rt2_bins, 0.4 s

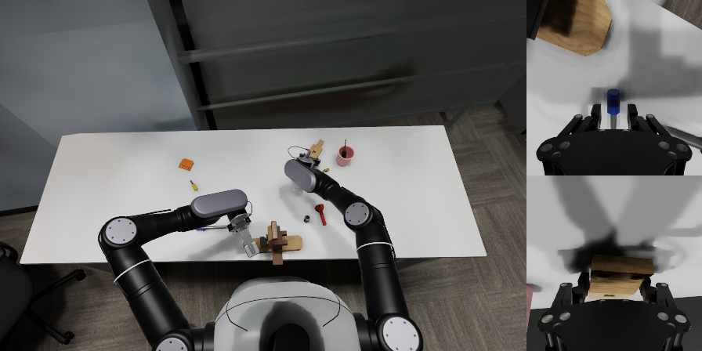R 678 -182 15, 58 -28 -76, 44 90 0, 53. L 369 129 50, 2 1 -100, -40 92 0, 27. Camera 59 29 1159, 43 0 -90, -5 -100 -2

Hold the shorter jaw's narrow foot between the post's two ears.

0 126 128 129 128 127 137 208 128 128 128 128 128 128 146
